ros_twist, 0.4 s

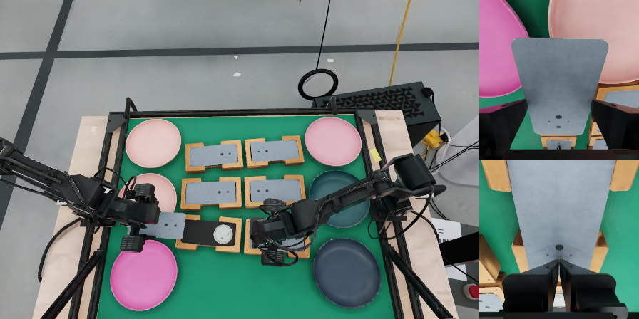R -88 -62 42, 3 39 -92, -100 8 0, 0. L -60 257 102, -4 -41 -91, 100 -9 -1, 73. Camera -274 -6 989, 42 1 -91, -1 -100 -2

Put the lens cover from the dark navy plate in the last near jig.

right_twist: {linear: {x: 0.000, y: 0.000, z: 0.000}, angular: {x: 0.00, y: 0.00, z: 0.00}}
right_gripper: {position: 0.000}
left_twist: {linear: {x: -0.028, y: -0.171, z: -0.027}, angular: {x: 0.00, y: 0.00, z: 0.00}}
left_gripper: {position: 0.033}
